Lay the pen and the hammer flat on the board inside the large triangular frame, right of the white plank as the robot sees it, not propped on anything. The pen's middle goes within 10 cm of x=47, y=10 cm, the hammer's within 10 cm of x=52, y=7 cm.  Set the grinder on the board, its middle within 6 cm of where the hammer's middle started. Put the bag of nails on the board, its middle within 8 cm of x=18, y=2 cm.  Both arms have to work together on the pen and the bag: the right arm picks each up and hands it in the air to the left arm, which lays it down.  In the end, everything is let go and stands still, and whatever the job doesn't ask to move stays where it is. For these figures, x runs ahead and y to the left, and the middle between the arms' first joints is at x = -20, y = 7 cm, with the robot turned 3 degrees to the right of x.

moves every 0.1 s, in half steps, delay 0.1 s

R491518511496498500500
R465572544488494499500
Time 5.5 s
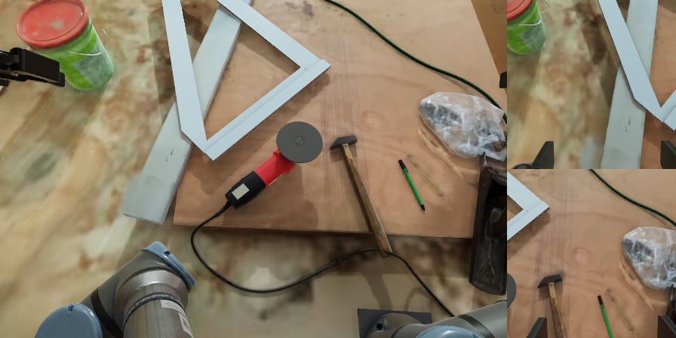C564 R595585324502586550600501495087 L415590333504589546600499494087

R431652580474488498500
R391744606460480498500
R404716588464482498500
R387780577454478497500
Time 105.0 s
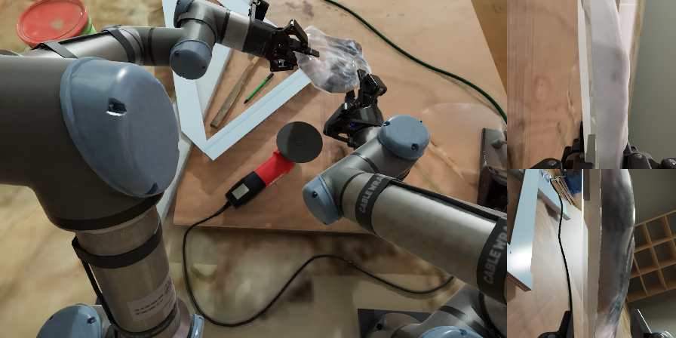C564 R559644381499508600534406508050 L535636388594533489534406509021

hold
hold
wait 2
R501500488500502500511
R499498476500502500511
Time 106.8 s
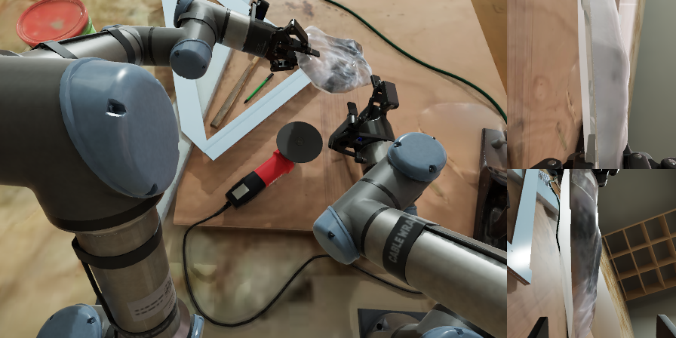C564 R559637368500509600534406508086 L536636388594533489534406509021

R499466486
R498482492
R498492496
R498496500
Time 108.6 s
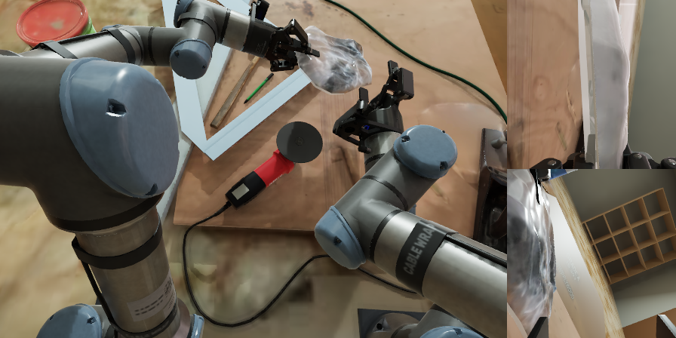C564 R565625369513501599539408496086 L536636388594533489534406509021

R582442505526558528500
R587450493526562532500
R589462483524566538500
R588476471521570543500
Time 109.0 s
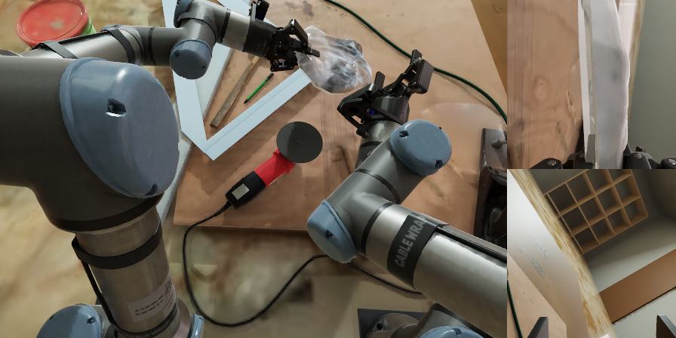C564 R575618370536493593545414476086 L536636388594533489534406509021

R583496459519572549500
R573516446515574555500
R560538438512574561500
R542562430508574567500
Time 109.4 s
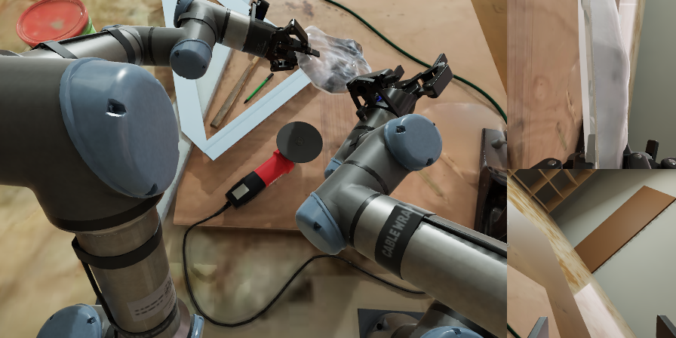C564 R585616366563495578551427455086 L536636388594533489534406509021

R519582425504572572500
R493602421499568578500
R463618420493564582500
R433630422491558586500
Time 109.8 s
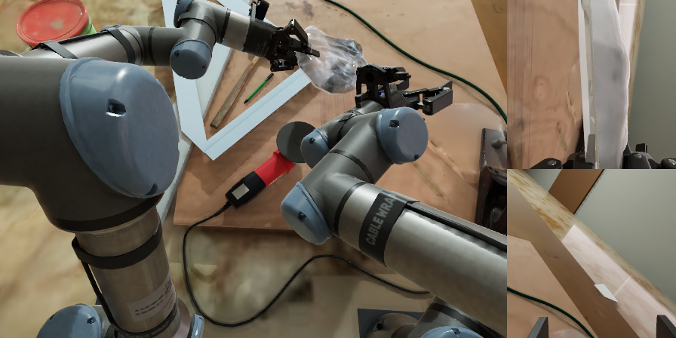C564 R589624357582515555553443437086 L536636388594533489534406509021

R400636426487554589500
R370636430482548591500
R344630436480542593500
R319622443478536593500
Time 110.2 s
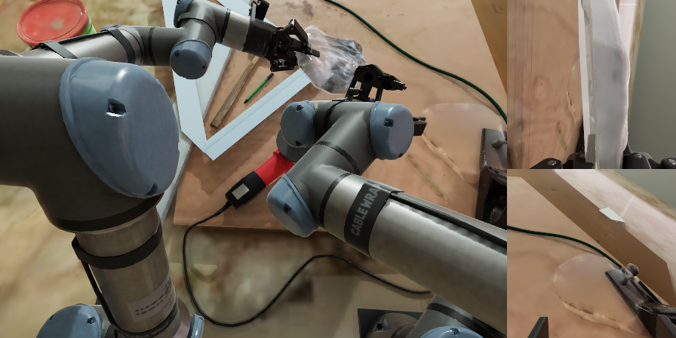C564 R580640348581547534554460426086 L536636388594533489534406509021

R301608448478530593500
R286592453476524591500
R280574457477518587500
R278556460477512585500
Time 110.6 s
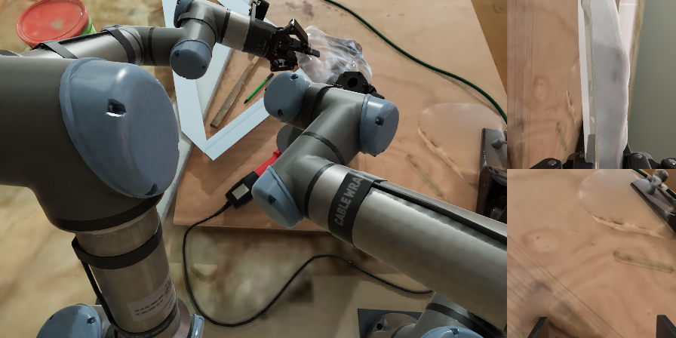C564 R557654341561578518556475421086 L536636388594533489534406509021

R282538465479508579500
R290522467479504575500
R303508470482500569500
R321496471484498561500
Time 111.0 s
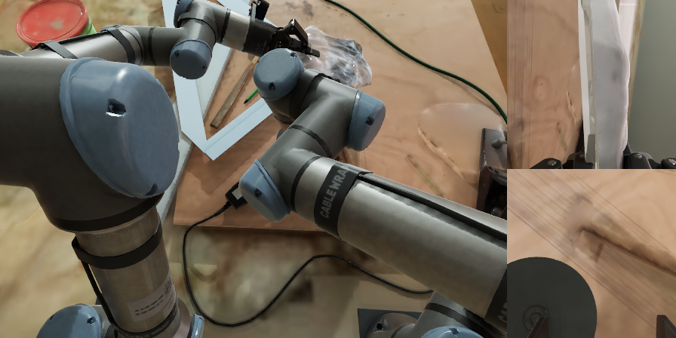C564 R532659337532594508559487420086 L536636388594533489534406509021

R343490474487496553500
R369486478487496545500
R397486482490496535500
R425488487492496526500
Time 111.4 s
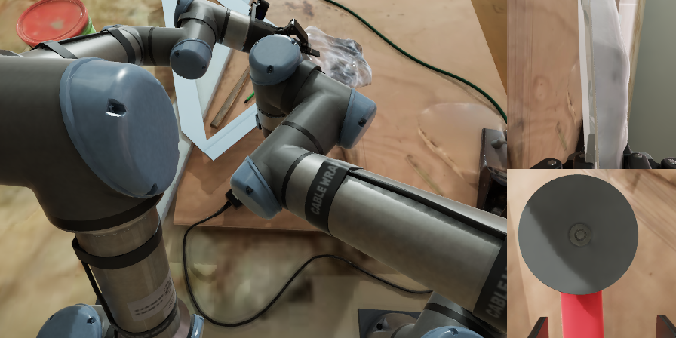C564 R512659334509600502561496421086 L536636388594533489534406509021

R452492491495498516500
R472494494497498510500
R484498497
R492498498
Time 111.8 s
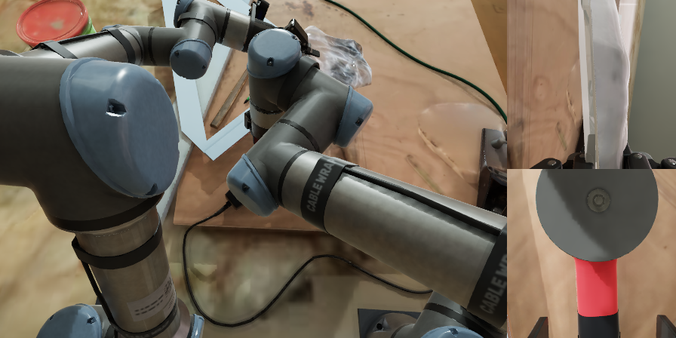C564 R505657333501600500562500422086 L536636388594533489534406509021

R494500498
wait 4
R500512500
R500524500
R502532498
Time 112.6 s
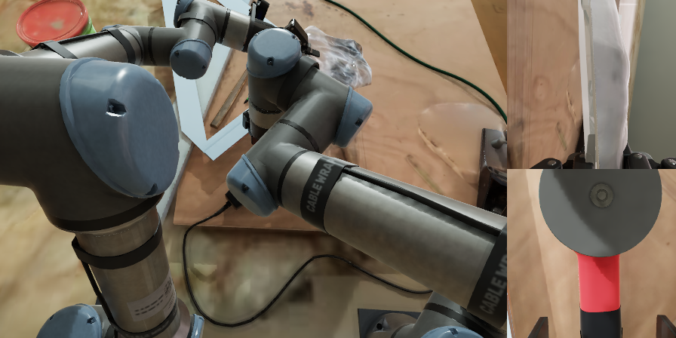C564 R504657333500600500562500422086 L536636388594533489534406509021

R502540498
R502544498
R502546498
R502548500
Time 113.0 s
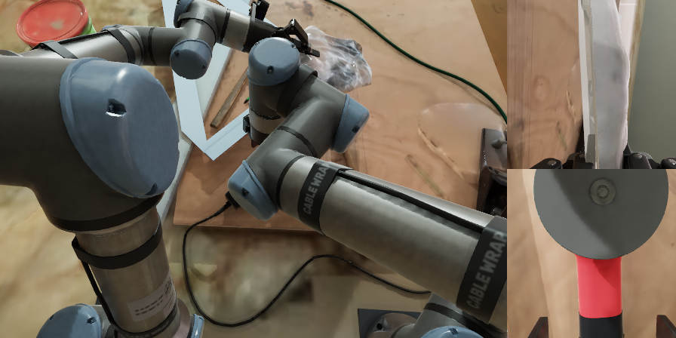C564 R504662333499600500562500422086 L536636388594533489534406509021

R502550500
R502552500
R502542500
R504542498
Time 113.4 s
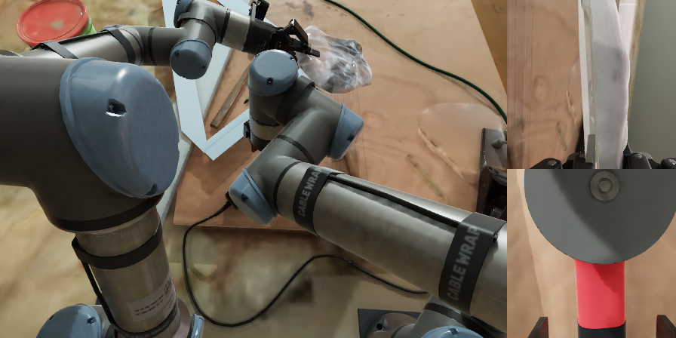C564 R504667333499600500562500422086 L536636388594533489534406509021

R504542498
R504546498
R504548500
R502550500500498498500
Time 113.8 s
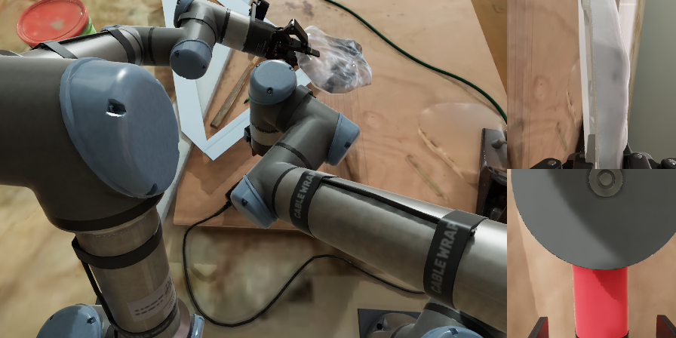C564 R505672332499600500562500422086 L536636388594533489534406509021

R502550500
R502542500
R502542500
R502542500
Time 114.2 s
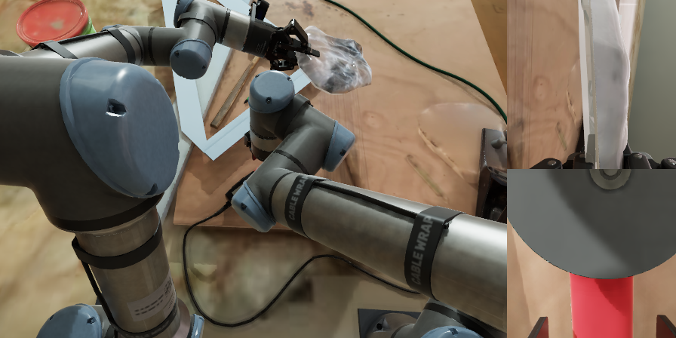C564 R505678332500600500563500422086 L536636388594533489534406509021

R504540500
R504530500
R504518500
R502510500500500500460
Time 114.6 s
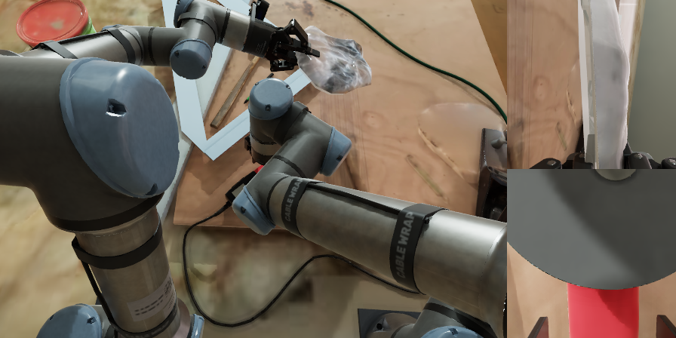C564 R505682332500600500563500422086 L536636388594533489534406509021

R502506500500500500460
R502504500500500500460
hold
R504502498500500500460
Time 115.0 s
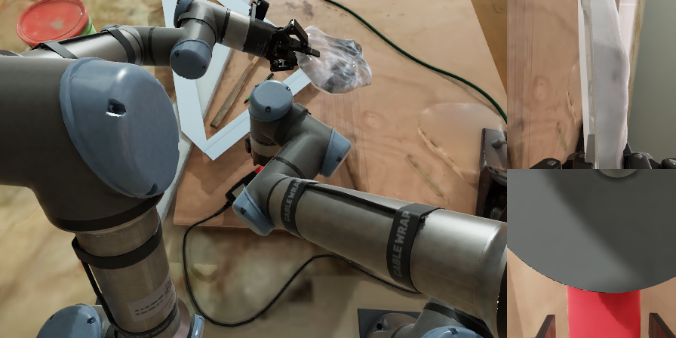C564 R505683333500600500563500423069 L536636388594533489534406509021

R504502498500500500460
R504502500500500500460
R504502500500500500460
R502502500500500500460
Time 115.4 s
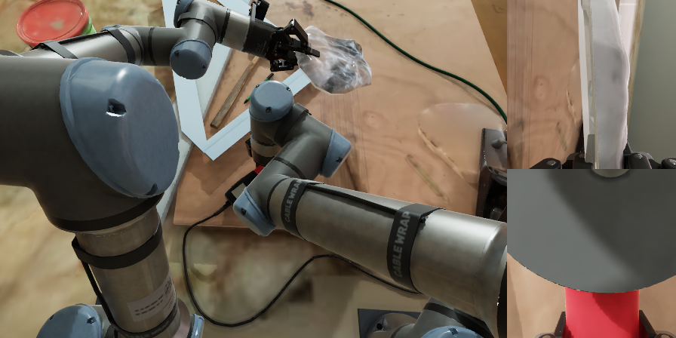C564 R505683332500600500563500423055 L536636388594533489534406509021

R502500500
R502500500
R502500500
R502500500
R504488500
R504474500
R504448498
R500420502
R498414504
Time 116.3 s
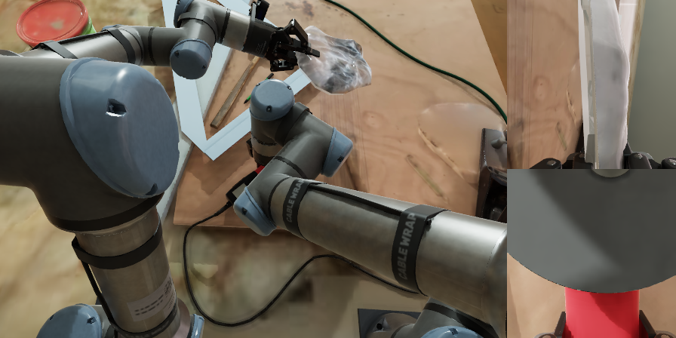C564 R505681332500600500563500423055 L536636388594533489534406509021

R498418504
R498440504
R498458504
R498474504
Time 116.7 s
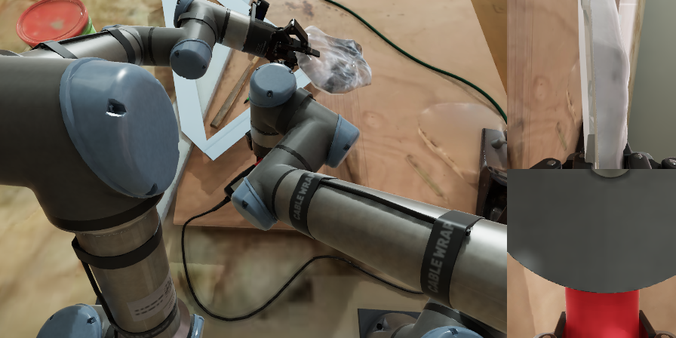C564 R505673332500600500563500423055 L536636388594533489534406509021

R498484504
R498488502
R498492502
R500492502
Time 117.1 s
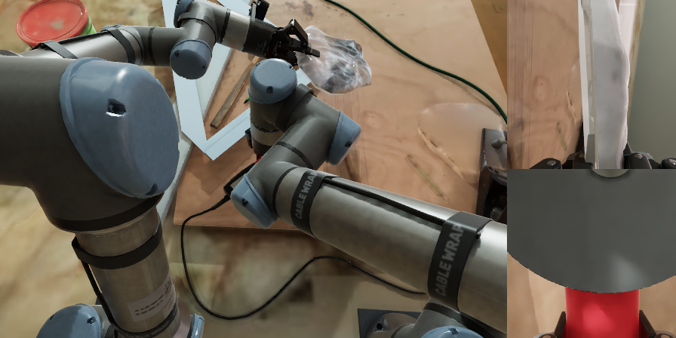C564 R505671332500600500563500423055 L536636388594533489534406509021

R500494502
R500496502
R500496502
R500496502
R508498502
R534500504500494500490
R570502506500488500490
R614508505500480500490
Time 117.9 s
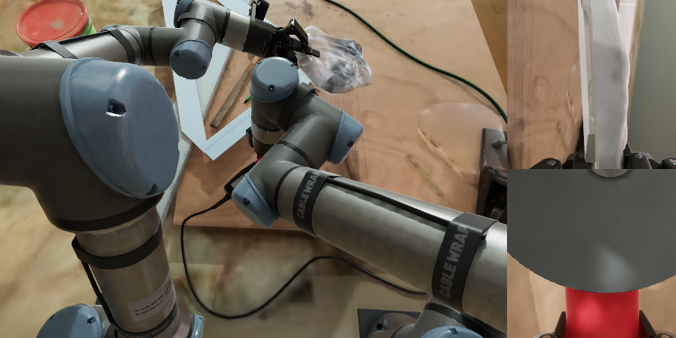C564 R506670332500600500564500423055 L536636388594533489534406509021

R654512499500472500490
R689516490500466500490
R710520477500460500490
R721524463500458500490
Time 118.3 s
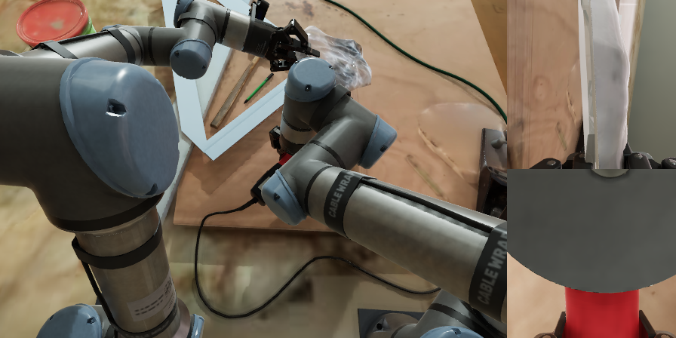C564 R523671333500600500572500430055 L536636388594533489534406509021

R717528451500456500490
R704530442500458500490
R680530439500462500490
R650526441500468500490
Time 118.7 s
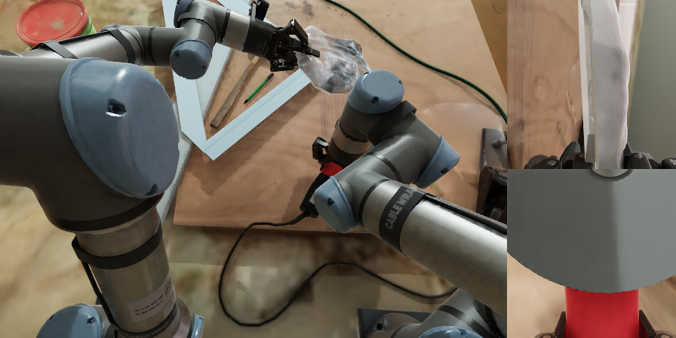C564 R549674328500600500583500444055 L536636388594533489534406509021

R609522453500476500490
R570514468500484500490
R541508480500490500490
R521504491
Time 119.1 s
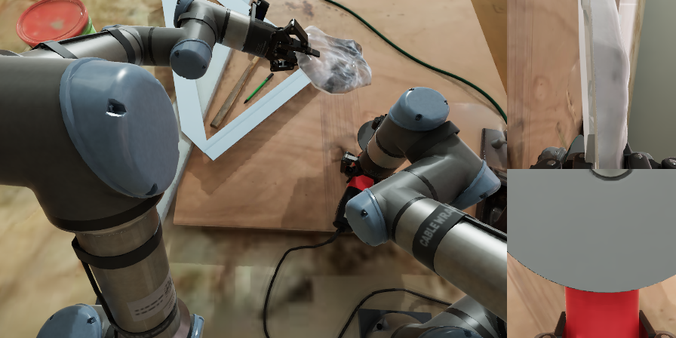C564 R564677322500600500589500454055 L536636388594533489534406509021

R510502495
R506502498
hold
hold
